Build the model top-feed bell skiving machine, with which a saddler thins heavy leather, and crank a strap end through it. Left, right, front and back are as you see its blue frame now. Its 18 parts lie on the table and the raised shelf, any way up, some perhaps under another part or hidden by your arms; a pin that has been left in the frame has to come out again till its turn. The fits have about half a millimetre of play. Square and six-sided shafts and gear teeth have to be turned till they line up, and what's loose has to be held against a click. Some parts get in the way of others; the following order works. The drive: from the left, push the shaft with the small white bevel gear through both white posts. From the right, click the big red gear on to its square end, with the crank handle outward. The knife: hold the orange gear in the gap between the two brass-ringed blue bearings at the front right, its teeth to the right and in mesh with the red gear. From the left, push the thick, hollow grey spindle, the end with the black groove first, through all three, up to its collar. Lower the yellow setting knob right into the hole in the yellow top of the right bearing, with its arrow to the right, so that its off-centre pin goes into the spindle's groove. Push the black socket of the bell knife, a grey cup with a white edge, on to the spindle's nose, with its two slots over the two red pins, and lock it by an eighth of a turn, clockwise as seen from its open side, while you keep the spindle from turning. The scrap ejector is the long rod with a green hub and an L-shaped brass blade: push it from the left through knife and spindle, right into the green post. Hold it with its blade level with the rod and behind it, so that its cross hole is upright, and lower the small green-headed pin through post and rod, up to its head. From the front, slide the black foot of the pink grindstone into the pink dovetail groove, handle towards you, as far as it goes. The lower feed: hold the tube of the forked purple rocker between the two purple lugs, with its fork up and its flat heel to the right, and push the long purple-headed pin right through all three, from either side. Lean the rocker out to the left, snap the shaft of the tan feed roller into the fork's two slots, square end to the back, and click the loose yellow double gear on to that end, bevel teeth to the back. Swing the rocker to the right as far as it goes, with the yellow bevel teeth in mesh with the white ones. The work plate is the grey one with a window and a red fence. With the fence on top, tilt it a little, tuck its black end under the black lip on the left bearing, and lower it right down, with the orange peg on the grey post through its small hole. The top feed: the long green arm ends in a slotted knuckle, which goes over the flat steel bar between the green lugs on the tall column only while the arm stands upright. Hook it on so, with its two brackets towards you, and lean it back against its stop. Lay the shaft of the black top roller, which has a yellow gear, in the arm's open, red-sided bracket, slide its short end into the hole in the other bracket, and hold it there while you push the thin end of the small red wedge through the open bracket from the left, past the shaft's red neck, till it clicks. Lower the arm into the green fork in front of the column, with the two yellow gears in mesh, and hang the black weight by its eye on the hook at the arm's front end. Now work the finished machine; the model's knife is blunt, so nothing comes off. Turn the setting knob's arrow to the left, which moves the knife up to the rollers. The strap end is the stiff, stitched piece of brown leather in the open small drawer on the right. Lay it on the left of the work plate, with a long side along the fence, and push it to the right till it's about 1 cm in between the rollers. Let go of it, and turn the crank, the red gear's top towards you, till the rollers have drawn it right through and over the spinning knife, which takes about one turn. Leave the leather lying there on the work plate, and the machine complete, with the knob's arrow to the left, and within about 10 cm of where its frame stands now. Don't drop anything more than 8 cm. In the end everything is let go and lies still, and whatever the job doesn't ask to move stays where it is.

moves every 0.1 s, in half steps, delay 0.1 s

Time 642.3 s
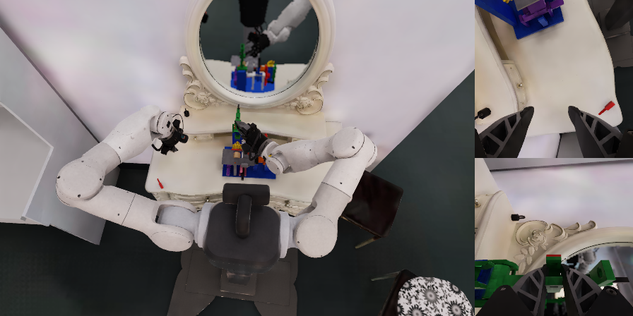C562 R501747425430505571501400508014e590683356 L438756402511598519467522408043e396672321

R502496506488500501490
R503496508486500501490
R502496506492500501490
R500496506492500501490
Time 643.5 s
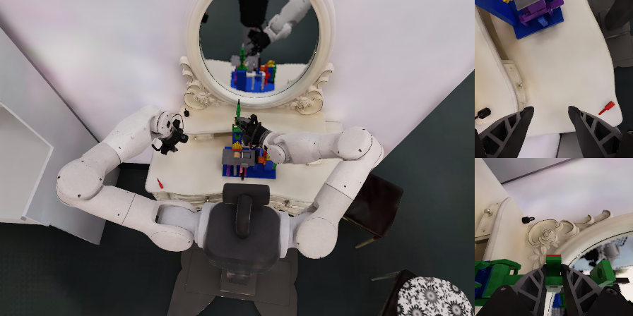C562 R501747429430520568502405530014e591678353 L438756402511598519467522408043e396672321

hold
hold
hold
R500500504494500500490
R500500506490500501490
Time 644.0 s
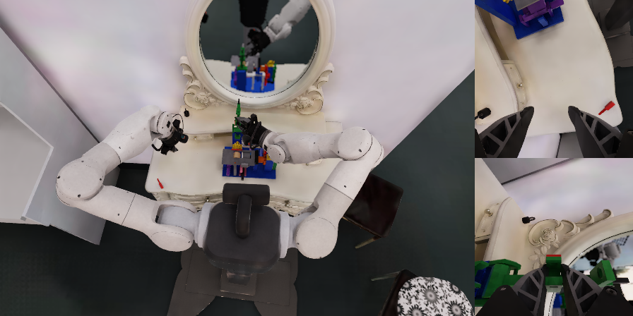C562 R501747429430522568502405532014e591678353 L438756402511598519467522408043e396672321

R501500508488500501490
R501500508488500501490
R501500508488500501490
R501500508488500501490
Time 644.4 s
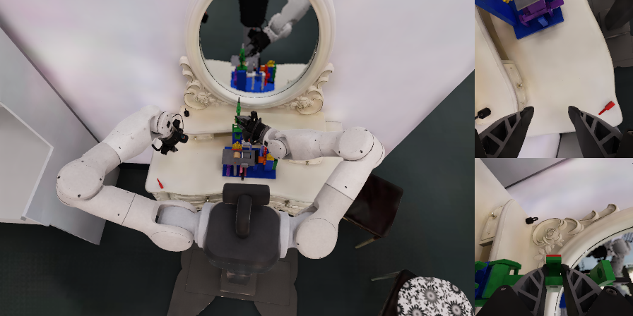C562 R501748431430527566502409541014e592677352 L438756402511598519467522408043e396672321

R501500508488500501490
R501500508488500501490
R501500508488500501490
R501500508488500499490
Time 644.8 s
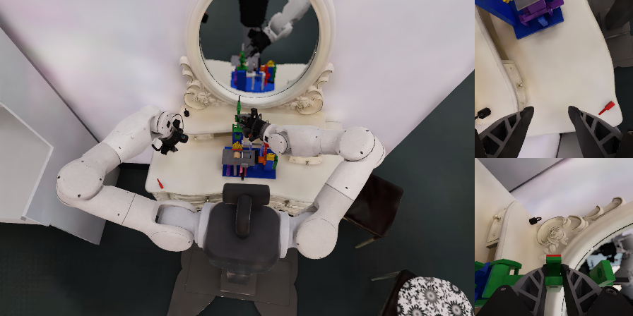C562 R501748433430533563503413549014e591676352 L438756402511598519467522408043e396672321

R500500506490500499490
R500500500500500500490
R500500500500500500490
hold
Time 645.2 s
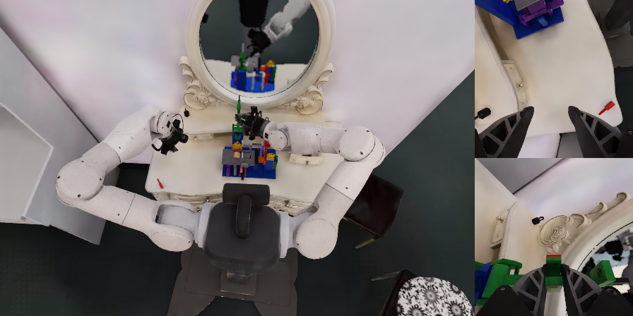C562 R501748433430535562503415552014e591676351 L438756402511598519467522408043e396672321

hold
R500500500500500500514
R500500500500500500513
R500500500500500500511
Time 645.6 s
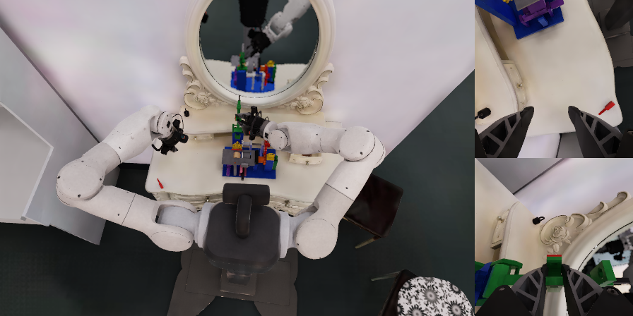C562 R501749433430536561502415553025e591676351 L438756402511598519467522408043e396672321

hold
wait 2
R508494495
R515490489
R517488487
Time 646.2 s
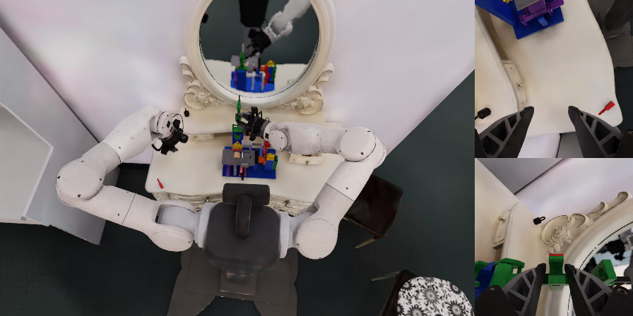C562 R502748432430536561503415553026e592675351 L438756402511598519467522408043e396672321

R515488487
R511492491
R511492493
R511492493
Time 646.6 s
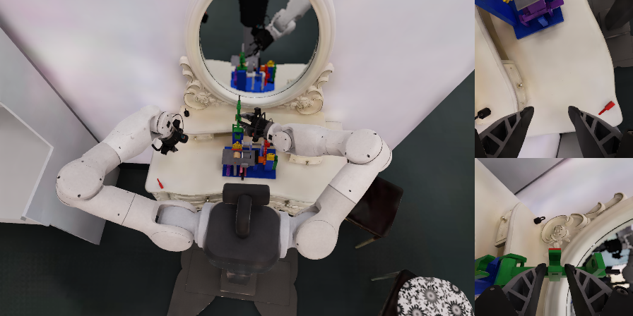C562 R505747430430536561503415553026e595674348 L438756402511598519467522408043e396672321

R511492493
R509492491
R509494491
R508494495
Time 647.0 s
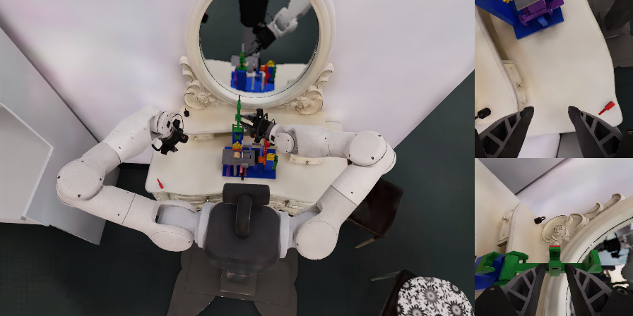C562 R507746428430536561503415553026e597673346 L438756402511598519467522408043e396672321

R508494495
R508494495
R508494495
R508494495
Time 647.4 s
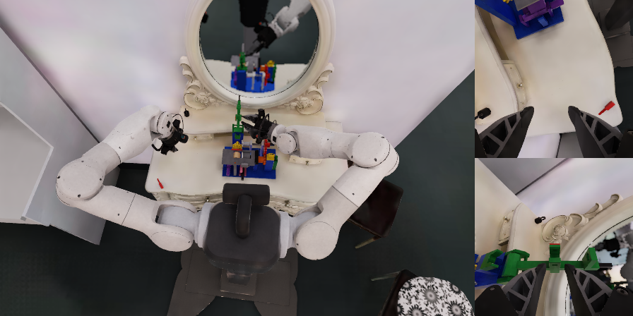C562 R508745427430536561503415553026e598673344 L438756402511598519467522408043e396672321

R508494495
R508494495
R506494496
R505494494
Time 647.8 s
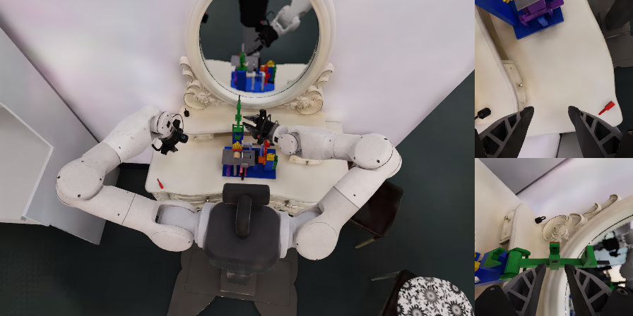C562 R510744426430536561503415553026e600672343 L438756402511598519467522408043e396672321

R507494493
R508494495
R506496500
R502496500
